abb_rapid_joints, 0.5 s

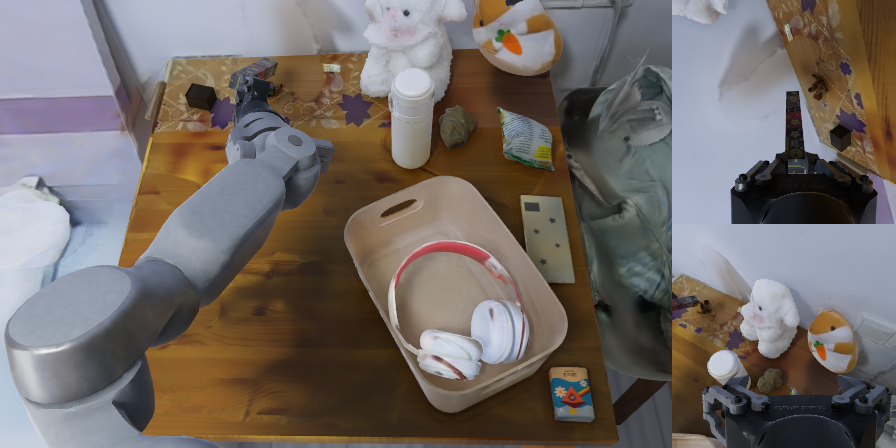R joints -117 -57 66 89 146 -28 22, 665 -216 333, 56 9 -83, 16 -99 -1, 102. L joints 0 -61 67 -62 29 36 13, 823 180 162, 93 2 -36, -32 51 -80, 20. Camera 65 199 878, 53 -10 -84, -29 -95 -8
T_ROB_R: MoveAbsJ [-116.8,-57.4,66.0,89.0,146.4,-28.5,21.8], vmax, fine, tool0;
T_ROB_R: g_MoveTo 101.8;
T_ROB_L: MoveAbsJ [0.2,-60.8,67.4,-61.9,28.8,35.6,13.4], vmax, fine, tool0;
T_ROB_L: g_MoveTo 19.8;

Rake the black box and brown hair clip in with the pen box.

T_ROB_L: MoveAbsJ [-4.4,-68.4,76.7,-49.8,40.1,27.1,20.0], vmax, fine, tool0;
T_ROB_L: g_MoveTo 12.8;
